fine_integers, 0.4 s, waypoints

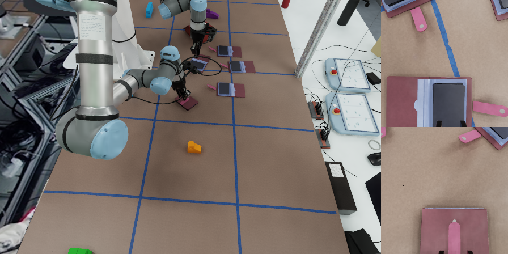R 329 -284 59, 15 15 -98, 73 -68 0, 31. L 390 22 87, 0 0 -100, -34 -94 0, 25. Camera 407 -1153 1001, -2 59 -81, 100 6 1
32920,-28369,5863,-27912,-12177,-2982,3092,38999,2249,8742,-30931,5395,-19,2531

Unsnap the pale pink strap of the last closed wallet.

32905,-28353,5854,-27917,-12183,-2986,3140,39101,2304,9831,-30939,5377,-40,1
